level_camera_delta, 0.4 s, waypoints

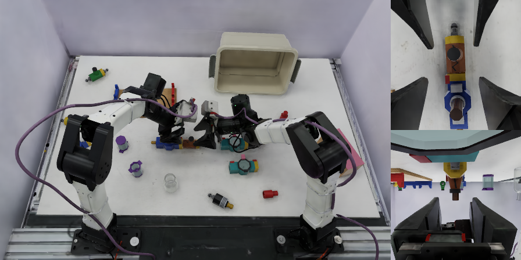R 13 877 517, -95 30 3, -3 -1 -100, 55. L -40 861 520, 72 70 -1, -5 3 -100, 63. Camera 954, 1 85 52, 100 -1 0

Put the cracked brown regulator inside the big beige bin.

L499522500497498504500
